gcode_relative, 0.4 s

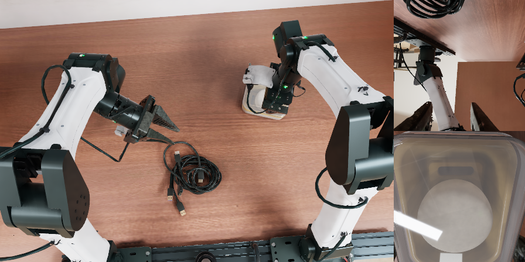R 411 -208 59, 6 4 -100, 95 -31 5, 90. L 273 76 181, -34 -79 -51, 93 -37 -4, 28. Camera 72 30 786, 32 -2 -95, -7 -100 0

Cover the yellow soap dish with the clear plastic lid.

T1 G91 G1 X3.4 Y1.2 Z26.5 A0.1 B-3.5 C0.0 S96.6
T2 G91 G1 X0.0 Y0.0 Z0.0 A0.0 B0.0 C0.0 S29.1
